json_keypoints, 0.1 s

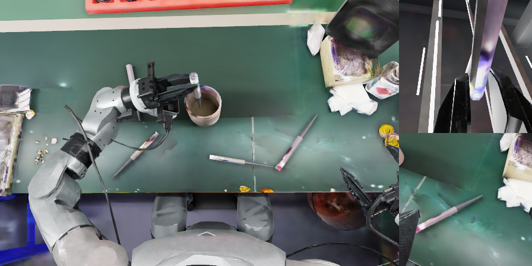R 164 -276 192, 74 32 -59, 40 -92 0, 82. L 307 25 195, 16 -94 30, 97 9 -21, 12. Camera 156 -9 701, 12 4 -99, -1 -100 -4
{"right": {"points": [74.6, -314.8, 262.1, 143.3, -228.9, 191.8, 183.9, -322.7, 191.4]}, "left": {"points": [287.8, 137.8, 159.1, 322.3, 26.5, 192.1, 291.0, 23.4, 198.9]}}

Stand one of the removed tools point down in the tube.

{"right": {"points": [74.6, -314.8, 262.1, 143.2, -228.9, 191.9, 183.9, -322.7, 191.5]}, "left": {"points": [287.2, 140.8, 140.7, 316.4, 28.9, 174.2, 296.9, 26.9, 178.3]}}
